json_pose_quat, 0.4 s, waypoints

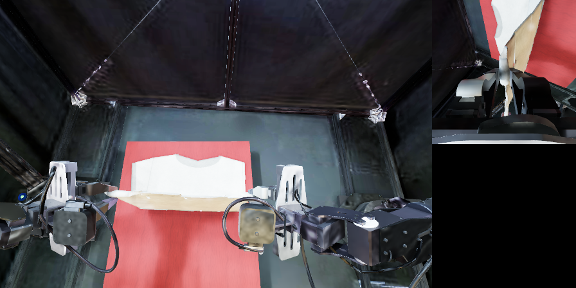R -21 -50 358, 41 53 -74, -87 -1 -49, 12. L -30 229 350, 43 -54 -73, 87 2 49, 11. Camera -154 21 848, 45 1 -89, 6 -100 1
{"right": {"position": [-0.021, -0.050, 0.358], "rotation": [0.361, -0.711, 0.603, 0.016], "gripper": 0.012}, "left": {"position": [-0.030, 0.229, 0.350], "rotation": [0.369, 0.699, 0.613, -0.019], "gripper": 0.011}}

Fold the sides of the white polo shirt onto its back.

{"right": {"position": [-0.024, -0.049, 0.349], "rotation": [0.360, -0.714, 0.601, 0.005], "gripper": 0.000}, "left": {"position": [-0.029, 0.228, 0.349], "rotation": [0.374, 0.697, 0.612, -0.013], "gripper": 0.000}}
